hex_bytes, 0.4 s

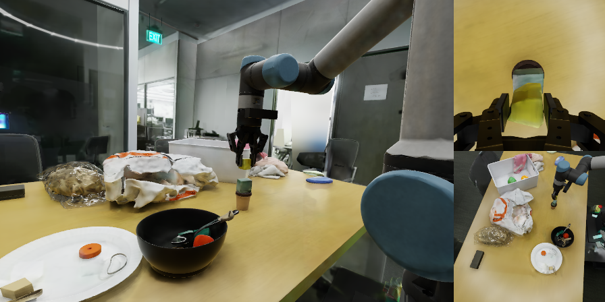R 67 116 677, 0 100 0, -91 0 -40, 34. Camera 271, 1 13 99, 100 -7 0

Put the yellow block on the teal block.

7FD801812800800800FFF
